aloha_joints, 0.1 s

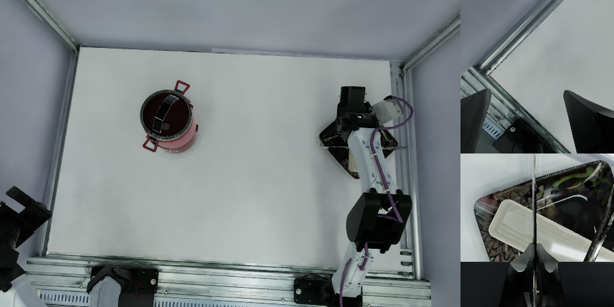R joints 0 133 106 -43 41 58, 508 -394 64, 28 -65 -70, -91 -41 2, 5. L joints 46 61 72 -62 1 0, 171 487 256, 45 45 -77, 72 -70 1, 89. Camera 197 -1 1009, 21 1 -98, 6 -100 0
[0.805, 1.067, 1.260, -1.090, 0.013, 0.006, 0.98, -0.007, 2.315, 1.853, -0.749, 0.713, 1.006, 0.06]

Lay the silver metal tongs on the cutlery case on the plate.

[0.805, 1.067, 1.260, -1.090, 0.013, 0.006, 1.00, -0.007, 2.312, 1.852, -0.749, 0.719, 1.009, 0.00]
